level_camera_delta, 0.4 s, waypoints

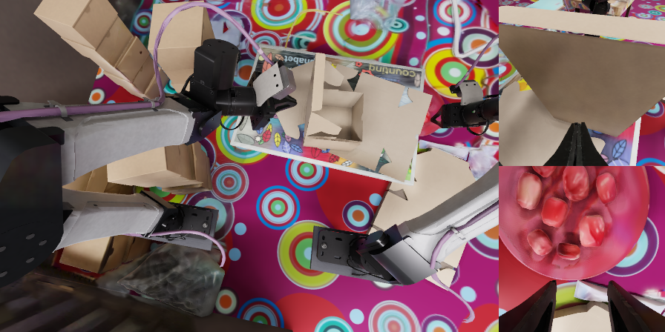R 561 655 278, 0 96 27, 100 0 2, 43. L 58 427 230, 90 40 15, 17 -2 -98, 0. Camera 756, -7 98 20, 100 8 0

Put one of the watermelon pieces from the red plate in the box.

R507528530508497496501
